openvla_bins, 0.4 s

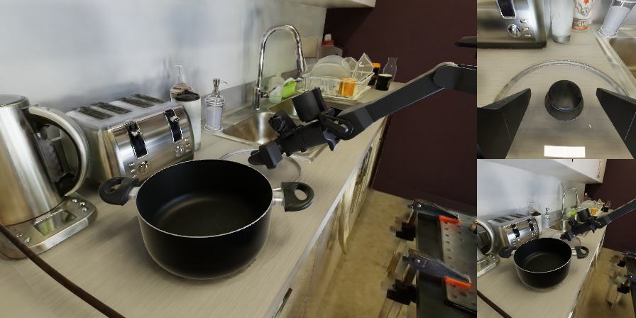R 64 -19 735, -73 24 64, 54 -37 76, 86. Camera 376, 1 -89 -45

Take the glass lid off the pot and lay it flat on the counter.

161 98 89 128 128 128 255
